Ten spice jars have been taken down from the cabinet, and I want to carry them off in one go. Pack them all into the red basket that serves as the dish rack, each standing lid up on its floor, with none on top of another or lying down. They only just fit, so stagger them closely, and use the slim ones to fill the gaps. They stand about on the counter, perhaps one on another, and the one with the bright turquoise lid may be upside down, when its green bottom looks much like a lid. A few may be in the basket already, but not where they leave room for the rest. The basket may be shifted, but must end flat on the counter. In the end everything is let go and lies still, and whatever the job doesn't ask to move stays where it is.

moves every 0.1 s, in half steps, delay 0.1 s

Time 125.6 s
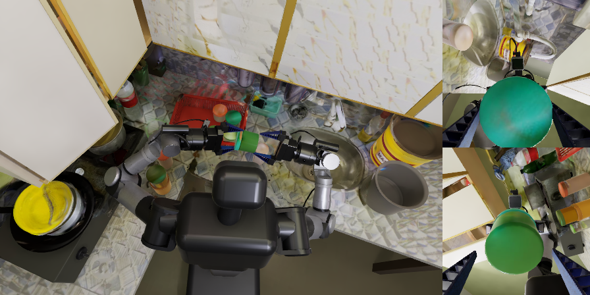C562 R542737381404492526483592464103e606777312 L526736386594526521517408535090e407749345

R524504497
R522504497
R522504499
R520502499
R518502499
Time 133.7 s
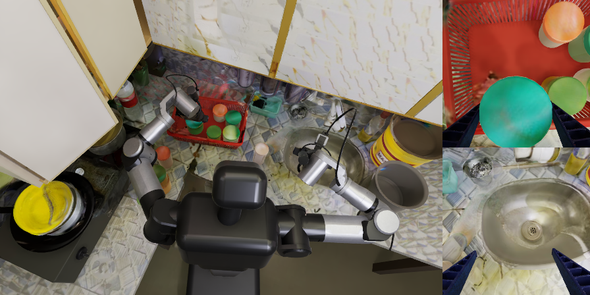C562 R609766384530573561590500456103e634720300 L472781438509592538597500477090e427727365

L496528498
L496520498
L498518500
L498518502
L498522500
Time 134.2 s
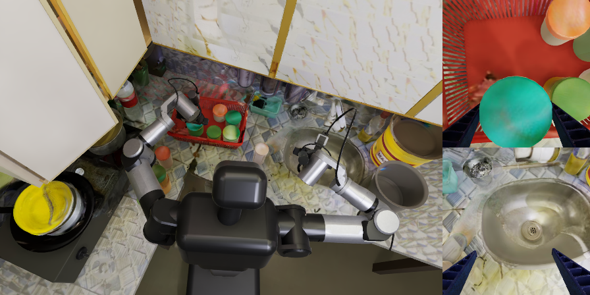C562 R609766384530573561590500456103e634720300 L472786438509592538597500477090e427729364

L498520500
L500518498
L500516500
L500516500
L498514500
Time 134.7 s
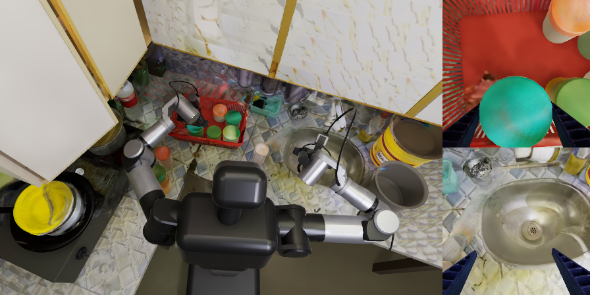C562 R609766384530573561590500456103e634720300 L472791438509592538597500477090e426731364

L498512500
L500510500
L498510500
L498510500
L500510500
